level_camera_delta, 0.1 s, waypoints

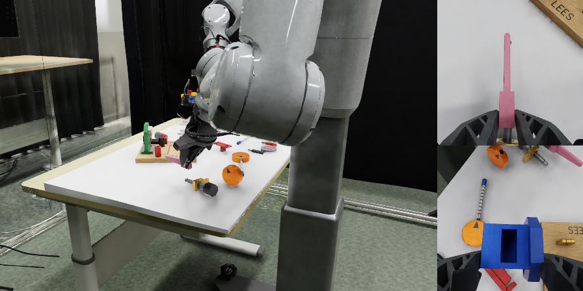R -4 229 1067, 1 86 -51, -100 0 -2, 48. L -72 326 821, -33 86 38, 65 -8 76, 11. Camera 389, 0 32 95, 100 0 0

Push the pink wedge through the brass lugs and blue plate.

R501499499500501500456 L500490580510540505489
